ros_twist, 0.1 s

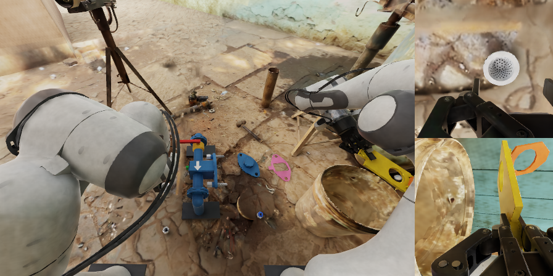R 379 -592 433, -95 -25 -21, -20 -6 98, 13. L 428 241 98, 0 -1 -100, -100 0 0, 79. Camera 60 -12 919, 64 1 -76, 1 -100 -1

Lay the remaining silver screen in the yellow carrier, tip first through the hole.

right_twist: {linear: {x: 0.000, y: 0.000, z: 0.000}, angular: {x: 0.00, y: 0.00, z: 0.00}}
right_gripper: {position: 0.000}
left_twist: {linear: {x: 0.010, y: 0.002, z: -0.081}, angular: {x: 0.00, y: 0.00, z: 0.00}}
left_gripper: {position: 0.080}
